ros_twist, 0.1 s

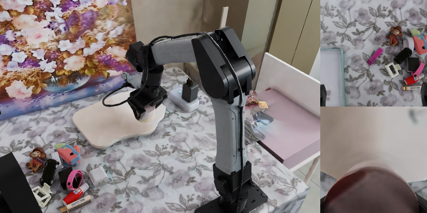R 375 -169 85, 21 7 -98, 27 -96 -1, 67. L 283 272 310, 47 0 -88, -1 -100 -1, 98. Camera -283 143 706, 67 -38 -64, -49 -87 0

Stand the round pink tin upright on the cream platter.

right_twist: {linear: {x: 0.083, y: 0.123, z: -0.003}, angular: {x: -0.01, y: 0.02, z: 0.12}}
right_gripper: {position: 0.026}
left_twist: {linear: {x: 0.000, y: 0.000, z: 0.000}, angular: {x: 0.00, y: 0.00, z: 0.00}}
left_gripper: {position: 0.098}
